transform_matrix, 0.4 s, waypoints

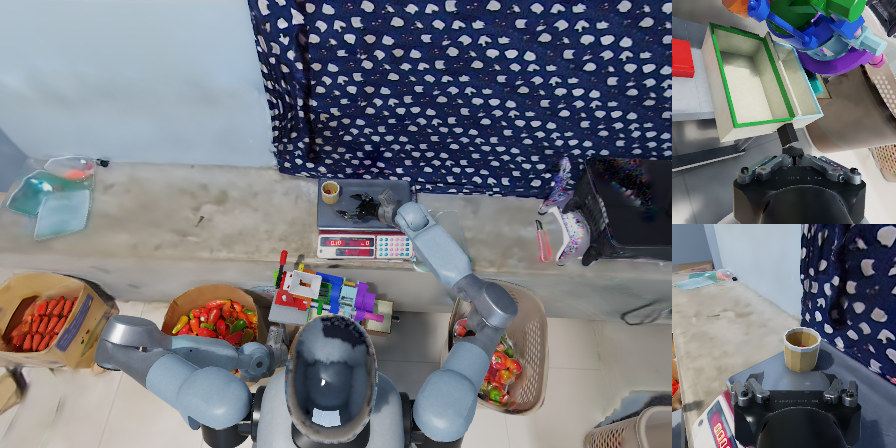R 719 -7 151, 48 71 -51, 82 -57 -1, 79. L 264 39 -57, 30 -68 -67, -41 -72 55, 0. Camera -88 -12 1334, 52 2 -85, 4 -100 0
right matrix: 0.292 0.824 0.485 0.719 0.416 -0.566 0.712 -0.007 0.861 -0.006 -0.508 0.151; gripper: 0.079
left matrix: 0.859 -0.412 0.303 0.264 -0.107 -0.724 -0.682 0.039 0.500 0.553 -0.666 -0.057; gripper: 0.000

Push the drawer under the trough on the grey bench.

right matrix: 0.292 0.824 0.485 0.719 0.415 -0.566 0.712 -0.007 0.862 -0.006 -0.508 0.151; gripper: 0.080
left matrix: 0.855 -0.416 0.309 0.281 -0.106 -0.724 -0.682 0.037 0.507 0.550 -0.663 -0.056
